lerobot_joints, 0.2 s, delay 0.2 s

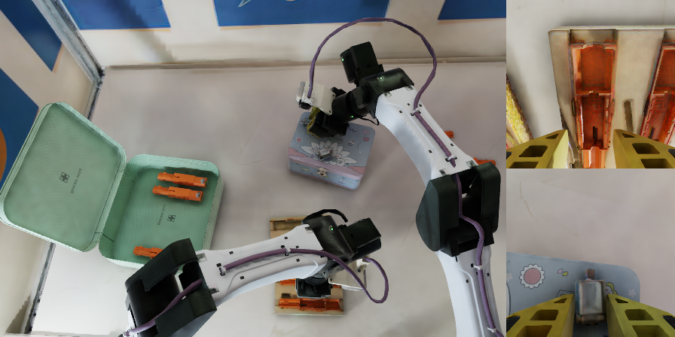R joints 20 143 133 -53 -30 -53, 519 -29 92, 18 61 -77, 98 -20 8, 19. L joints -62 118 87 -63 -2 28, 177 -21 32, -1 7 -100, -100 -1 1, 29. Camera 11 7 856, 45 11 -89, 5 -99 -10
{"right_j1.pos": 20.0, "right_j2.pos": 142.5, "right_j3.pos": 132.7, "right_j4.pos": -53.4, "right_j5.pos": -30.5, "right_j6.pos": -52.5, "right_grip.pos": 21, "left_j1.pos": -62.4, "left_j2.pos": 117.5, "left_j3.pos": 86.8, "left_j4.pos": -62.5, "left_j5.pos": -1.5, "left_j6.pos": 27.6, "left_grip.pos": 31}

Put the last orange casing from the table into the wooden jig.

{"right_j1.pos": 20.0, "right_j2.pos": 142.3, "right_j3.pos": 133.5, "right_j4.pos": -54.3, "right_j5.pos": -30.0, "right_j6.pos": -52.4, "right_grip.pos": 13, "left_j1.pos": -62.4, "left_j2.pos": 115.7, "left_j3.pos": 90.2, "left_j4.pos": -68.3, "left_j5.pos": -1.5, "left_j6.pos": 27.6, "left_grip.pos": 35}
